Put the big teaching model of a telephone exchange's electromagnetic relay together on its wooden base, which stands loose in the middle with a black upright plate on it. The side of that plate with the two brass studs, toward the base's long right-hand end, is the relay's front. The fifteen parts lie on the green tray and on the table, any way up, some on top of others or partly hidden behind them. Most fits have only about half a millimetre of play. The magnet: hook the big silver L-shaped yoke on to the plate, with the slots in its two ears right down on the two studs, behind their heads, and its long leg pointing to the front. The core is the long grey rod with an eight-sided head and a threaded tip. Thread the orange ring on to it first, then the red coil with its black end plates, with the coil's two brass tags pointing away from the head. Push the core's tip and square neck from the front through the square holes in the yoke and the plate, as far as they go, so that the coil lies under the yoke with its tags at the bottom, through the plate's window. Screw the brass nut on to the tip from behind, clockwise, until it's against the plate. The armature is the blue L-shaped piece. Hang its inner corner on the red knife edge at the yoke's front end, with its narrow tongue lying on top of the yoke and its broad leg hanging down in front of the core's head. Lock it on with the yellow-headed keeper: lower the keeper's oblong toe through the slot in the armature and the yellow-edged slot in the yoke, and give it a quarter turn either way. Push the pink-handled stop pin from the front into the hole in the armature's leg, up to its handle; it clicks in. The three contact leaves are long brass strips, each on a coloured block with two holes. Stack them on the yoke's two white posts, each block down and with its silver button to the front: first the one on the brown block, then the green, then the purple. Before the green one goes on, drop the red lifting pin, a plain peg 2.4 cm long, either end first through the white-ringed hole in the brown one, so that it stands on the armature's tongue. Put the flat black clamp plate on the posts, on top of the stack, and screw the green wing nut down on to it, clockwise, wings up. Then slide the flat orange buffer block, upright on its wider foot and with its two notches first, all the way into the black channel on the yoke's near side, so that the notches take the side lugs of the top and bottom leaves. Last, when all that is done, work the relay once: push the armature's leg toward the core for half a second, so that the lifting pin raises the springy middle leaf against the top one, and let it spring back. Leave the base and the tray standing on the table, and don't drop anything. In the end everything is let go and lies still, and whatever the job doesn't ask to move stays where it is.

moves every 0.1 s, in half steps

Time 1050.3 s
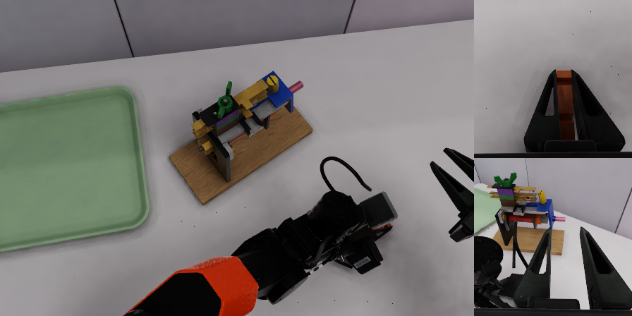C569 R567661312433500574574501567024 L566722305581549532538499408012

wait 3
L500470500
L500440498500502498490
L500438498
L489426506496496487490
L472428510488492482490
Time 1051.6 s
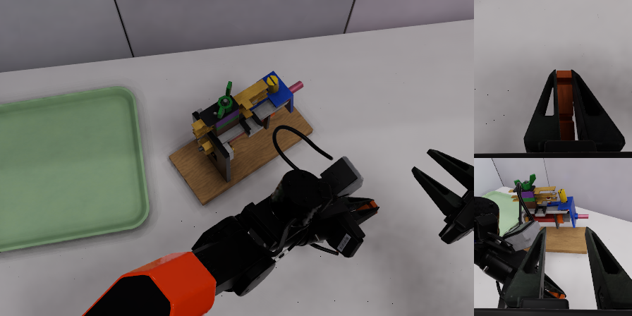C569 R561661311427504568567520572033 L556701308587539531544470415012

R456502498471484518500 L445434514480488471490
R456498500473484518500 L445436514480488471490
R456500498471484518500 L443436514480488471490
R456500498471484518500 L443436514480488473490
R454500497473484520500 L444436512482488473490
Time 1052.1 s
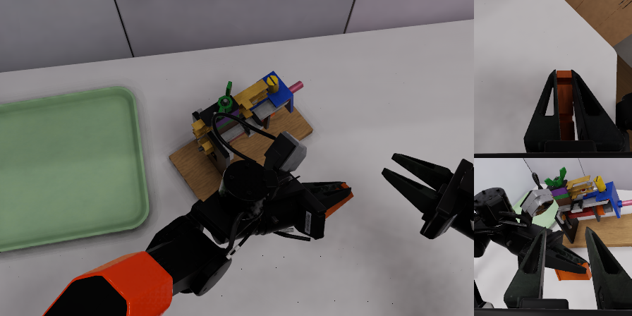C569 R550661309417506556552549571033 L544688311591524534542442430012

R454500497473484520500 L446436512482488471490
R454504497471484518500 L446438512480488471490
R454504497471484518500 L444440512480488473490
R454502497471482518500 L444438512482488473490
R454504497471482518500 L444438510482488473490
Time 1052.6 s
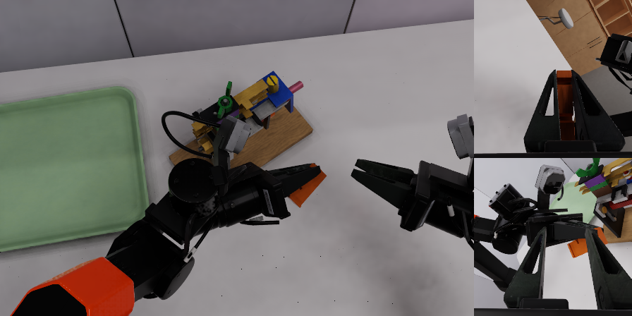C569 R540660308409503542531573561033 L532675314591510541532420449012

R456506500471484518500 L444438510480490473490
R454506499469484518500 L444438510480490473490
R454506499469484516500 L442438512482486471490
R456508498474484514500 L446442510484488473490
R472508500482490510500 L463460507492492485490
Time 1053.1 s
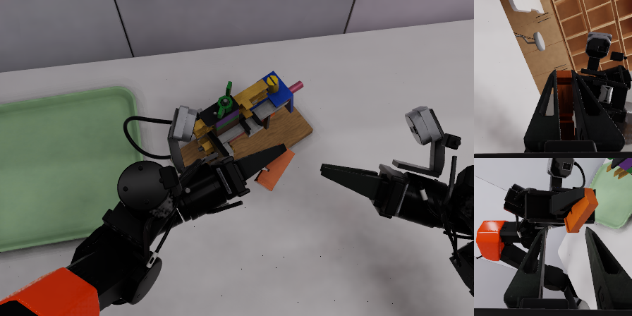C569 R530659307405497530512589545033 L520663316588498548516407468012

R476508500485492508500 L469466506494494487490
R476504498484492510500 L471468504490494486490
R476504498485492508500 L469468506492492487490
R480508499487494506500 L473470504494494489490
R486504500491496505500 L482478501497496492490
